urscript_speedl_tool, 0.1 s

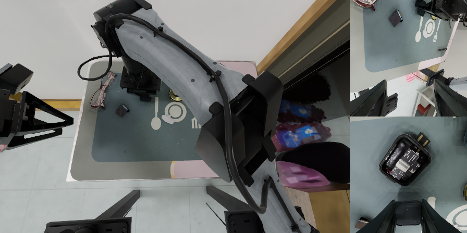R -76 430 210, -1 100 -4, 100 1 -5, 33. L -219 296 71, 64 76 10, 74 -65 18, 60. Camera 453, 3 95 30, 100 -4 0

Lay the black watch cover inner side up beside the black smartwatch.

speedl(in_tool([0.001, 0.003, 0.024, 0.02, 0.01, 0.00]), a=5) # right
rq_move(179) # right
speedl(in_tool([0.000, 0.000, 0.000, 0.00, 0.00, 0.00]), a=5) # left
rq_move(97) # left
